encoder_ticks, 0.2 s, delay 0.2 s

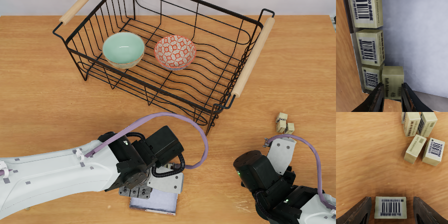R joints 37 74 15 0 38 43, 251 -246 23, 70 -24 -68, -31 -95 2, 46. L joints -55 100 59 -38 -12 44, 222 52 30, 27 -2 -96, -95 14 -27, 19. Camera 0 -9 721, 49 0 -87, 0 -100 0
2470,2887,2224,2051,2475,2537,46,1424,3191,2716,1617,1908,2553,19

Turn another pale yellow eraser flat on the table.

2406,2750,2280,1871,2345,2306,46,1424,3191,2716,1617,1908,2553,12
